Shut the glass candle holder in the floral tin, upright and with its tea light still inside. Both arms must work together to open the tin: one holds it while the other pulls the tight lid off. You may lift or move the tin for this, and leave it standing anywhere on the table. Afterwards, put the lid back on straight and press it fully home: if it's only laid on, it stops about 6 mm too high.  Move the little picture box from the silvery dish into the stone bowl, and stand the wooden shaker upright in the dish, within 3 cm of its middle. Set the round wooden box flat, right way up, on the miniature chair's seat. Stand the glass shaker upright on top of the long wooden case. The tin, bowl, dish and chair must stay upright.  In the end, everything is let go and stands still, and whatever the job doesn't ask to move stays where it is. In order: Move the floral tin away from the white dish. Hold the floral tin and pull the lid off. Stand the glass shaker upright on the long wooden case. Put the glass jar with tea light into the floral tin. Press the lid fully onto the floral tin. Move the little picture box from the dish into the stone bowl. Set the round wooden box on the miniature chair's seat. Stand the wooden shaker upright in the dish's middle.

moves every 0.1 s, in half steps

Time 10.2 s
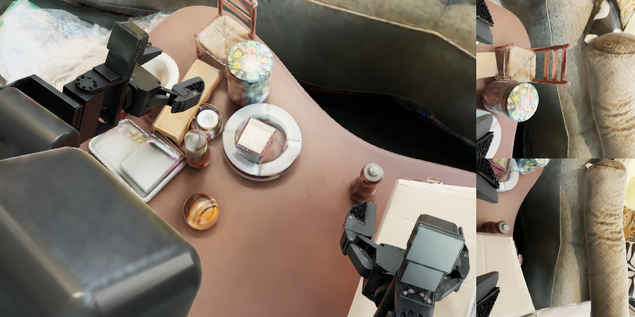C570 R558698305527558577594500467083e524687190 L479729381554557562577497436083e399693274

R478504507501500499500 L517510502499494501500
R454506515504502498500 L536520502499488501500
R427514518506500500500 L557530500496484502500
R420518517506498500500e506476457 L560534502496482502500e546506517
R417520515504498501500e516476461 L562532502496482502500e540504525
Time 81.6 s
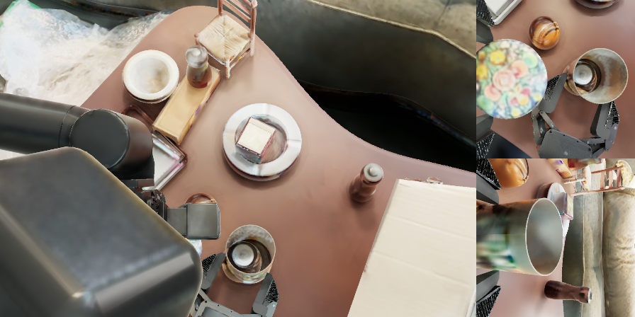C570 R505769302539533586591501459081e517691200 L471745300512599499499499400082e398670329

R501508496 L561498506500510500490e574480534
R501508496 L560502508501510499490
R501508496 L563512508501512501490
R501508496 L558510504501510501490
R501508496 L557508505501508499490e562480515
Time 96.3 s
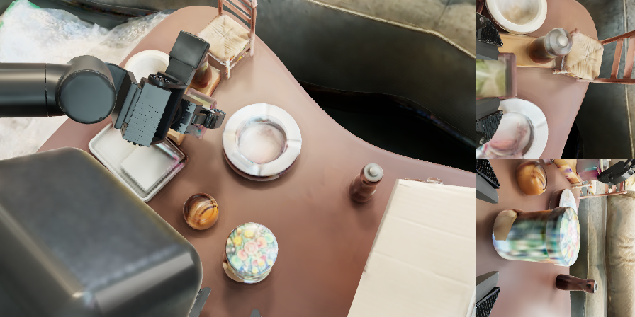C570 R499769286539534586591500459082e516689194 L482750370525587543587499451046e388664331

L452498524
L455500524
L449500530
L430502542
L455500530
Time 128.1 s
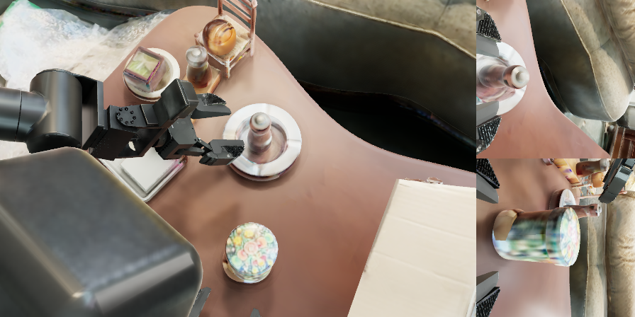C570 R499769286539534586591500459082e516689194 L500745356576559528535500406057e381661329

L461444490
L479468497
L492488503
L499498504
L499498504
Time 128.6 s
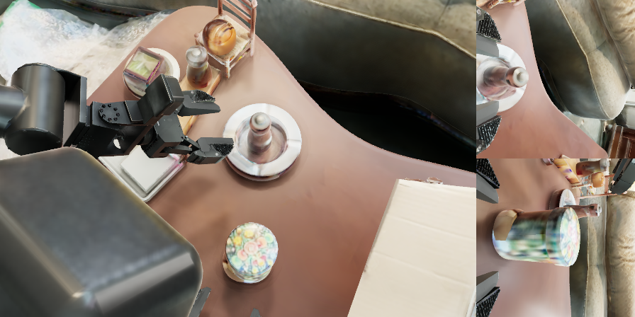C570 R499769286539534586591500459082e516689194 L497740355576559528535500406057e375656329

L499498504
hold
hold
hold
hold
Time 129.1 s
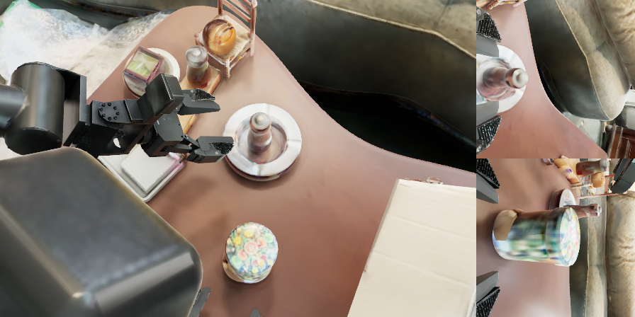C570 R499769286539534586591500459082e516689194 L497740355576558528535500406057e375656329

hold
hold
hold
hold
hold
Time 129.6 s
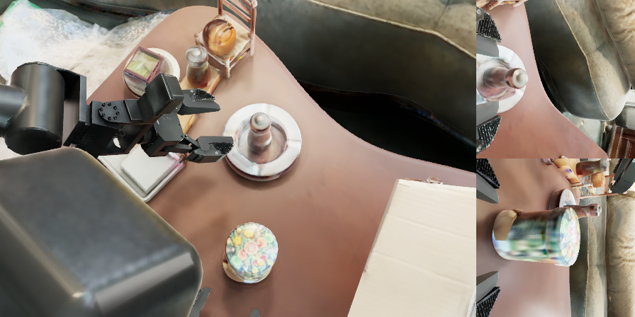C570 R499769286539534586591500459082e516689194 L496740355576559528535500406057e375656329

done
